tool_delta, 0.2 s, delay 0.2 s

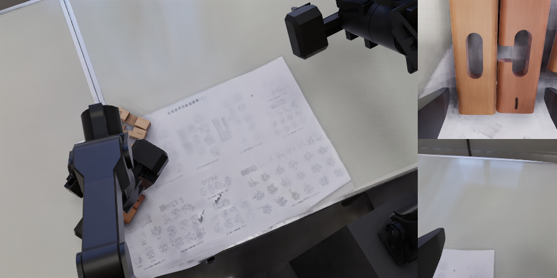R 165 645 428, -36 66 66, 88 0 47, 86. L -137 891 179, 0 100 -3, 52 3 86, 70. Camera 909, 0 95 32, 100 0 0

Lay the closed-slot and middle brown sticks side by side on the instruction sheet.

L500500500500500500480
